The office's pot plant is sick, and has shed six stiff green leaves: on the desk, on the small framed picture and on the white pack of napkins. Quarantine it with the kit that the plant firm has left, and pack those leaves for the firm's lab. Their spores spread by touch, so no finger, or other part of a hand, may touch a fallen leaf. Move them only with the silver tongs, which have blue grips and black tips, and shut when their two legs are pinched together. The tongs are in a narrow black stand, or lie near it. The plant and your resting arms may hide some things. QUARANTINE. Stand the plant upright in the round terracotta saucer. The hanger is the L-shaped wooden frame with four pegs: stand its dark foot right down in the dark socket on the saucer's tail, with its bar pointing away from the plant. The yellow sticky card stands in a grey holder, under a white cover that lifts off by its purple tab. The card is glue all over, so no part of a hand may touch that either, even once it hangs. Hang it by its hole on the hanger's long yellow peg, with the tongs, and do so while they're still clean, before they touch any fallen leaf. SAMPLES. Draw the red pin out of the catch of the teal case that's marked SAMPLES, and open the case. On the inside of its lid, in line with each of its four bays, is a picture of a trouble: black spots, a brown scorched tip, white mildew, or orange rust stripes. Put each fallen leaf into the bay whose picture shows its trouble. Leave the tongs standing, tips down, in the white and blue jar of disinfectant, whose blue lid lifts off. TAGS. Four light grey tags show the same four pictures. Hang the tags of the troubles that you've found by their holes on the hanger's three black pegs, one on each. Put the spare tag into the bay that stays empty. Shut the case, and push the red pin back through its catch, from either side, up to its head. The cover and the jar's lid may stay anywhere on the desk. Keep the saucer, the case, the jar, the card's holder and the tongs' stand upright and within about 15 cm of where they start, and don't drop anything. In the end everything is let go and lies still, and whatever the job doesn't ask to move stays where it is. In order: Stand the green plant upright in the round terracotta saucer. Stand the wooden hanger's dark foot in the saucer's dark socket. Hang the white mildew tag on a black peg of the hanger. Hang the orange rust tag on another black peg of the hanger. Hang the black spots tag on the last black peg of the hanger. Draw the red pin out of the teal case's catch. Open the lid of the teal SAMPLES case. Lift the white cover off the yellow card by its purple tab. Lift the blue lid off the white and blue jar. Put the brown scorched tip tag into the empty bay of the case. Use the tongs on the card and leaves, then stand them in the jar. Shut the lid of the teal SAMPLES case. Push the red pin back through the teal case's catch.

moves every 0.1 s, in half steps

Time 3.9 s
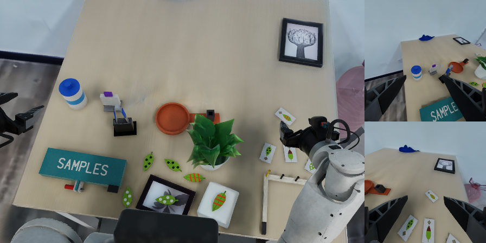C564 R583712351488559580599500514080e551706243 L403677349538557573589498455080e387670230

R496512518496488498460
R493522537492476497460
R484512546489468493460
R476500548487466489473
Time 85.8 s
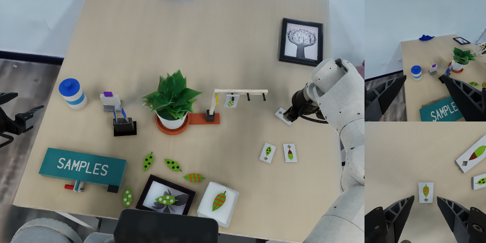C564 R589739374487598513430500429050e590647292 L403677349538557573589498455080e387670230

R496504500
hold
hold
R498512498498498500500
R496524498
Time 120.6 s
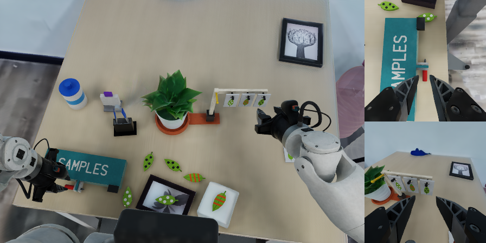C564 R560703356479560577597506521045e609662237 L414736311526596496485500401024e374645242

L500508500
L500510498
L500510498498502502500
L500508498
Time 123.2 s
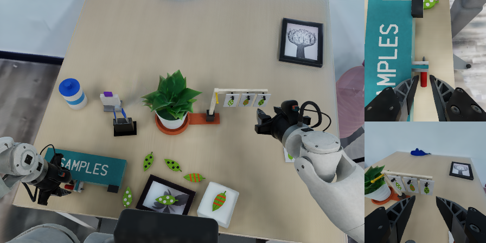C564 R560703356479560577597506521045e609662237 L413745310526597495484499401023e374644248

L502500502502502498495
L500502500500500500495
L500502500500500500495
L500500500500500500495
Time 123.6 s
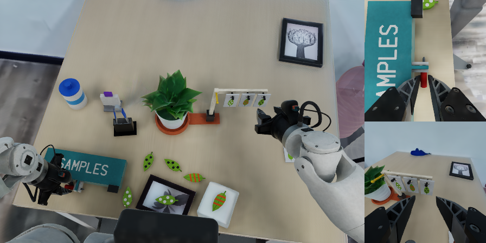C564 R560703356479560577597506521045e609662237 L413745310526596495484499401016e374643248

L500500500500500500495
L500500500500500500495
L500500500500500500495
L500500500500500500495
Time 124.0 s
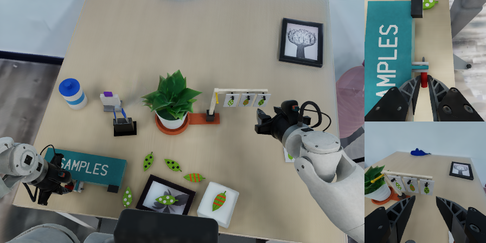C564 R560703356479560577597506521045e609662237 L413745310526596495484499401013e374643248

L500500500500500500495
L500500500500500500509
hold
hold
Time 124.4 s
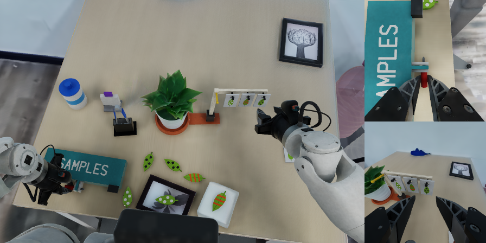C564 R560703356479560577597506521045e609662237 L413745310526596495484499401013e374644248

hold
L492500503
L484500503
L482500503
L484500503
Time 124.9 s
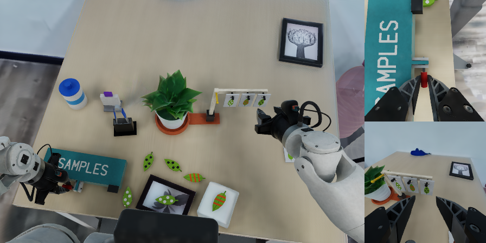C564 R560703356479560577597506521045e609662237 L411745310526596495484499401013e374644248

L486500503
L486500503
L488500503
L488500503
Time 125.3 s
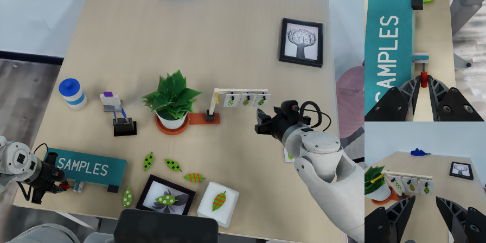C564 R560703356479560577597506521045e609662237 L409745311526596495484499401013e374644247

L488498501
L488498501
L488500503
L488502503
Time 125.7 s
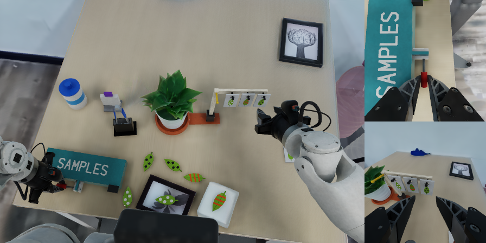C564 R560703356479560577597506521045e609662237 L407745311526596495484499401013e374644247

L492500501
L494500501
L492500503
L488500503
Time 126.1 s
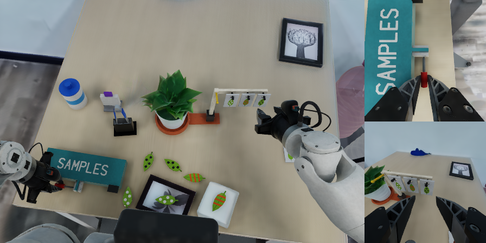C564 R560703356479560577597506521045e609662237 L405745311526596495484499401013e374644247

L490500503
L490498503
L492498503
L496500502
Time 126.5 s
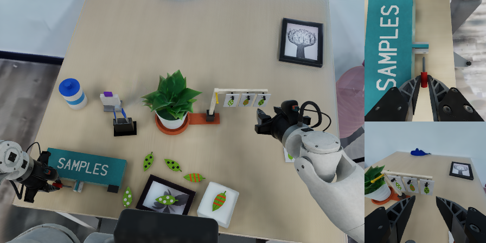C564 R560703356479560577597506521045e609662237 L404745312526596495484499401013e374644247

hold
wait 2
L500504500502500506500
L498506500503500510500
L504506496501500508500
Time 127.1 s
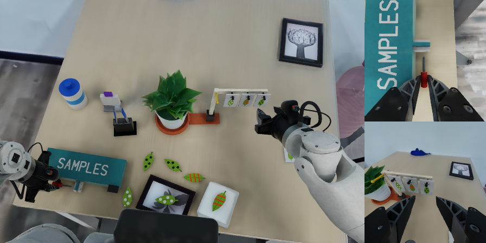C564 R560703356479560577597506521045e609662237 L403746312522598497485500401013e374644247

L502506496501500508500
L502504496
L502502496
L502502498500502502514
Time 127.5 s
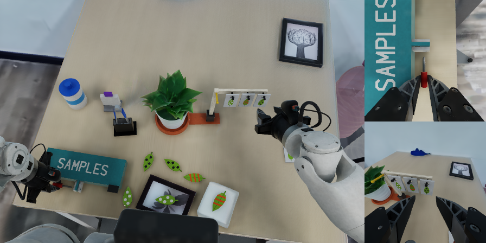C564 R560703356479560577597506521045e609662237 L403746312519598497484500401016e374644247

L502502498500502502509
hold
hold
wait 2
L500488500
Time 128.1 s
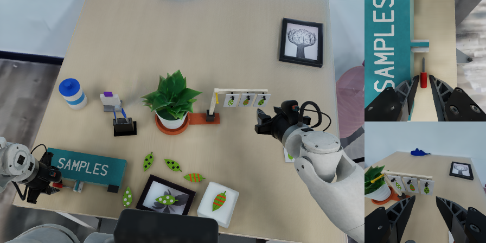C564 R560703356479560577597506521045e609662237 L403746312518598497484500401022e374644247

L500476500
L500480502
L500480502
L498474500
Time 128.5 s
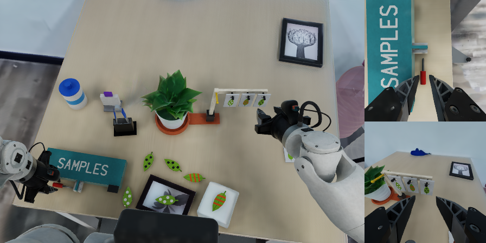C564 R560703356479560577597506521045e609662237 L403742311518598497483500401022e374645244

L498478502
L500478504
L500472502
L500478502e503510486
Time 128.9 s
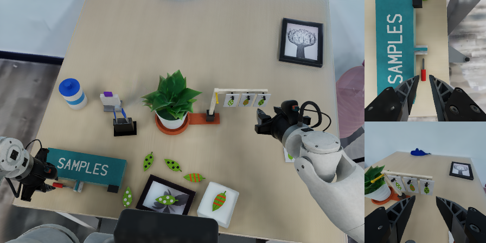C564 R560703356479560577597506521045e609662237 L403737311518598497483500401022e374645242

L498492502
L500498504
hold
hold
L512494499503490492500
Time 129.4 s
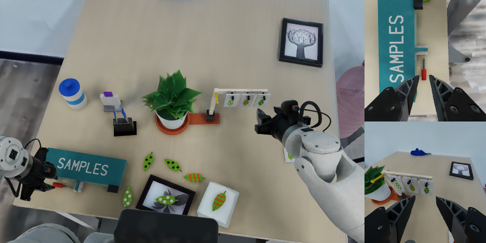C564 R560703356479560577597506521045e609662237 L404736312519598498485500401022e375647240

L522490496509482483500
L520492498507486485500
L522492498507486485495
L526488498509484483495
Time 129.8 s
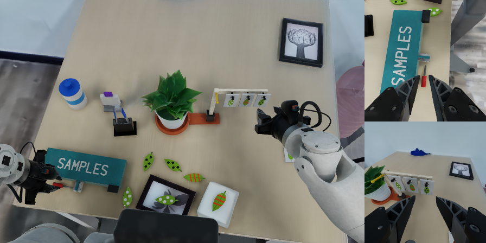C564 R560703356479560577597506521045e609662237 L408735311530595505496506400019e377650233

L526490496507482483495
L526490498505482484495
L528490496506482481495
L526490496506482481495
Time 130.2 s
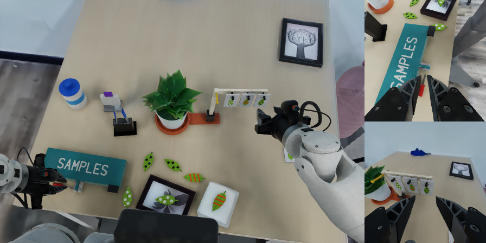C564 R560703356479560577597506521045e609662237 L414733309540591513510510401012e381653225

L528492494504482482495
L528492494504482482495
L527494492504482482500
L527496492504482482500
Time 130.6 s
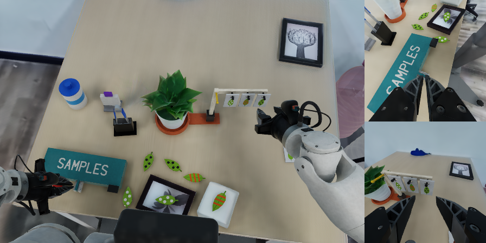C564 R560703356479560577597506521045e609662237 L418732308548585521523511403004e385656218

L529498492504482482500
L529500492502484482500
L529502490502484482500
L529504492504482482500
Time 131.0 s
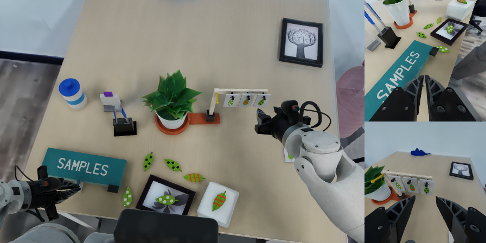C564 R560703356479560577597506521045e609662237 L424732306556577531538509408004e391659211

L529504490504482482500
L527506490504482482500
L527508490504482482500
L527510488504482482500
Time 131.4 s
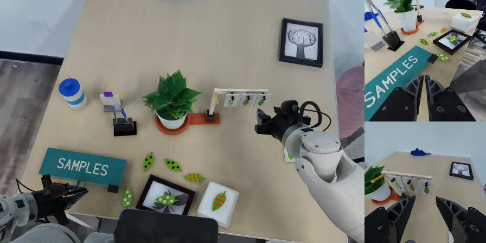C564 R560703356479560577597506521045e609662237 L430733305561568541550507414004e398662205

L517506493503488490500
L515508493501490490500
L517508493503488488500
L519510492505486488500
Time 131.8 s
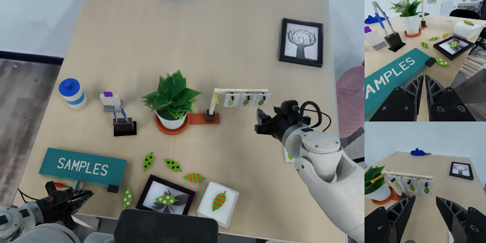C564 R560703356479560577597506521045e609662237 L434735303563562548558504419004e403663201

L518510495505488488500
L512508495501492492500
L508506497501492494500
L512504497503492492500
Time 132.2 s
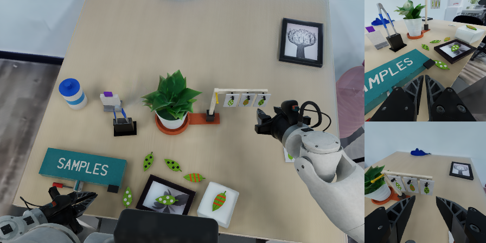C564 R560703356479560577597506521045e609662237 L436736302563557553563503422004e408664198

L514506495503492492500
L510506497503492494500
L508506497503492494500
L508506497501494494500
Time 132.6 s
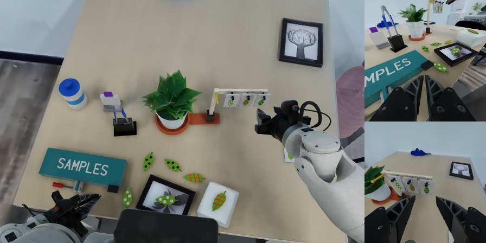C564 R560703356479560577597506521045e609662237 L438737302563553557567501426004e411665196

L508506497501494494500
L506504499502496496500
L506504499
L506504503502498498500
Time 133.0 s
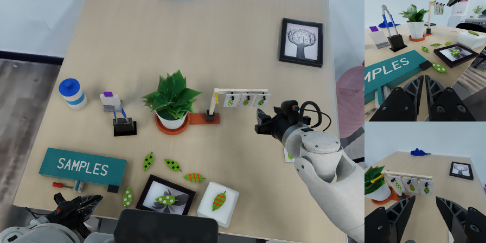C564 R560703356479560577597506521045e609662237 L440738302563551559569500427004e413666196

L506504505
L506506503502498498500
L506506503
L506506503500498498500
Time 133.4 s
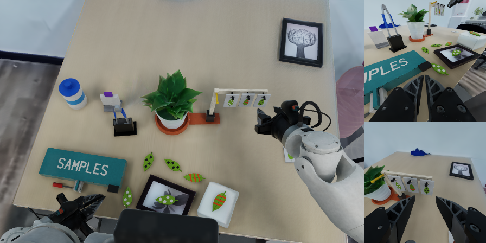C564 R560703356479560577597506521045e609662237 L441739302563549560569500428004e414667196

L506504505
L506506503500496498500
L502504502
L500502500
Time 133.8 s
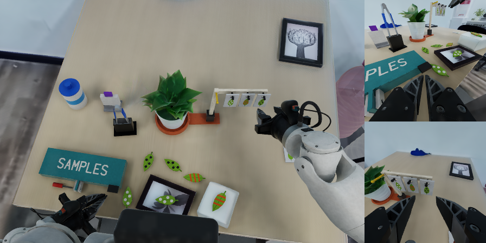C564 R560703356479560577597506521045e609662237 L442740303562549561570499429004e415668196

hold
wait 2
L507508509
L515514517
L515510513502500500500
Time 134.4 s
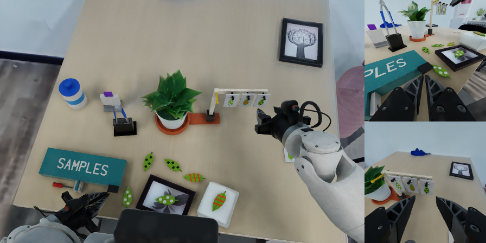C564 R560703356479560577597506521045e609662237 L444741305562549562571499429004e415670197

L513508513
L515512515
L513510513
L513504509
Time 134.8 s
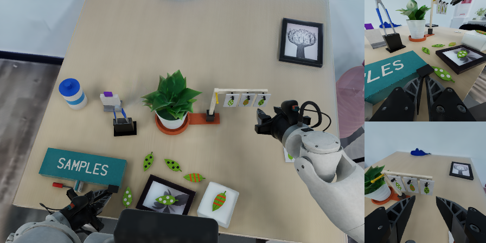C564 R560703356479560577597506521045e609662237 L446743307562548562571500429004e415672199

L513500509
L509486507
L504472504
L502468500
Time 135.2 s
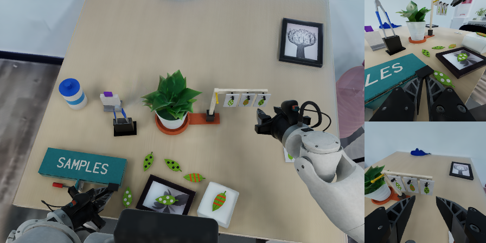C564 R560703356479560577597506521045e609662237 L448740308562548562571500430004e415672199

L502476498
L502476500
L500472504
L500468504
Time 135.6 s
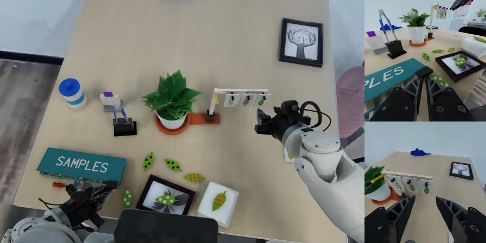C564 R560703356479560577597506521045e609662237 L448735309562548562571500430004e415670197

L502474504
L502476506
L503472510
L503470510
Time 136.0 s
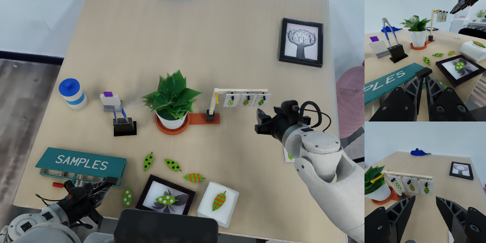C564 R560703356479560577597506521045e609662237 L448730310562548562571500430004e414669197

L503474508
L503476510
L503476514
L505474518
